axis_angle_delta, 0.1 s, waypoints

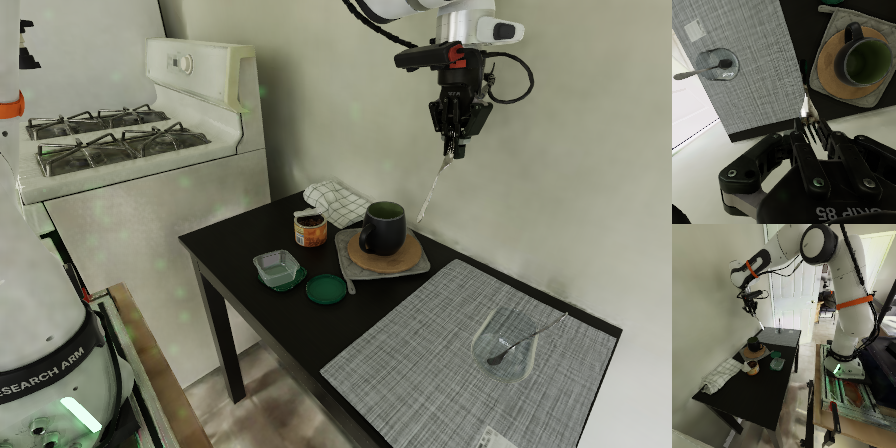R 653 -139 297, -3 -16 -99, 32 93 -16, 24. Camera 88 -437 497, 57 63 -52, 75 -67 1

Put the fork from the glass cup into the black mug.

position: 3.2 14.4 -1.7; rotation: -0.96 0.10 -0.26 5.3; gripper: 0.0
